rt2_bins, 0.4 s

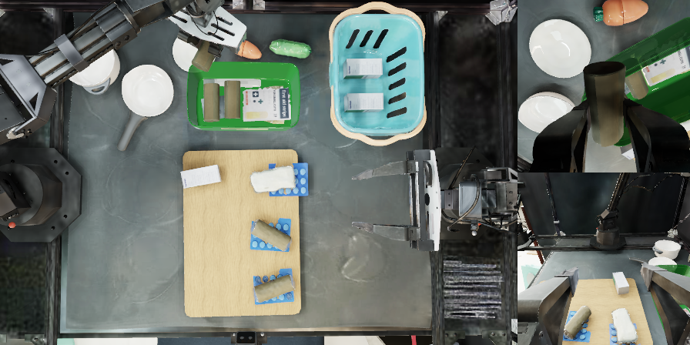R -7 -173 292, -3 100 0, 100 3 1, 63. L 280 74 144, -9 -2 -100, -45 -89 6, 28. Camera 16 -9 868, 4 -2 -100, 0 -100 2

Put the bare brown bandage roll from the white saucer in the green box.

0 128 128 128 128 128 128 0 95 92 127 140 122 157 185
